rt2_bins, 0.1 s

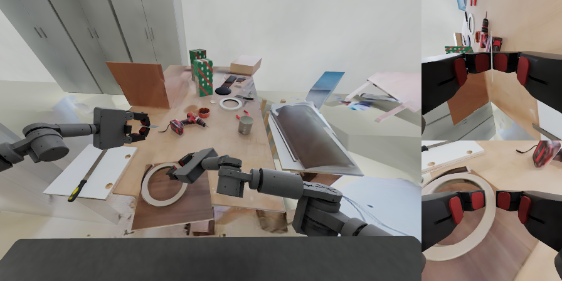R 609 196 66, 46 57 -68, 78 -62 1, 3. L 806 374 196, 74 -36 -57, -51 25 -82, 1. Base. Head 0 46. Camera 138 2 737, 71 0 -71, 0 -100 -1

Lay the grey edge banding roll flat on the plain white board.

0 128 127 121 128 130 126 255 128 128 128 128 128 128 255 128 128 128 128 128
